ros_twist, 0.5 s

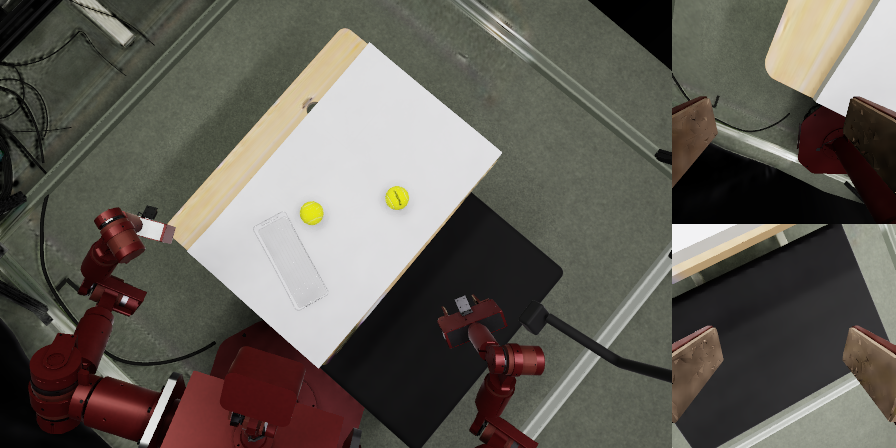R 376 -377 121, 32 14 -94, 62 -78 10, 74. L 336 422 135, 1 0 -100, 4 -100 0, 74. Camera 334 -60 1535, 11 3 -99, 29 -96 0

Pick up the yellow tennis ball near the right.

right_twist: {linear: {x: 0.256, y: 0.210, z: -0.011}, angular: {x: 0.51, y: -0.41, z: -0.06}}
right_gripper: {position: 0.074}
left_twist: {linear: {x: 0.000, y: 0.000, z: 0.000}, angular: {x: 0.00, y: 0.00, z: 0.00}}
left_gripper: {position: 0.074}
